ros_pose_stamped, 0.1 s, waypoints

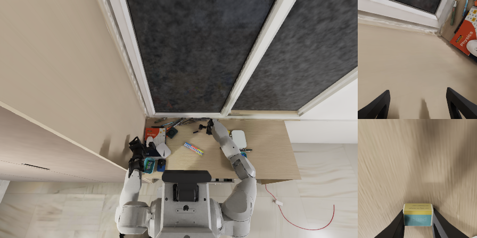R 623 -254 12, -2 0 -100, 98 -21 -2, 30. L 399 279 428, 83 14 -55, -48 -34 -81, 65. Camera 78 29 1425, 44 0 -90, 0 -100 0
right_pose: {position: {x: 0.6225, y: -0.2544, z: 0.0125}, orientation: {x: -0.777, y: -0.630, z: 0.007, w: 0.006}}
right_gripper: {position: 0.0300}
left_pose: {position: {x: 0.3991, y: 0.2785, z: 0.4284}, orientation: {x: -0.740, y: 0.474, z: -0.352, w: 0.321}}
left_gripper: {position: 0.0653}

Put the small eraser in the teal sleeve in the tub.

right_pose: {position: {x: 0.6258, y: -0.2535, z: 0.0142}, orientation: {x: -0.775, y: -0.632, z: -0.002, w: 0.003}}
right_gripper: {position: 0.0234}
left_pose: {position: {x: 0.3991, y: 0.2785, z: 0.4283}, orientation: {x: -0.738, y: 0.477, z: -0.351, w: 0.324}}
left_gripper: {position: 0.0647}
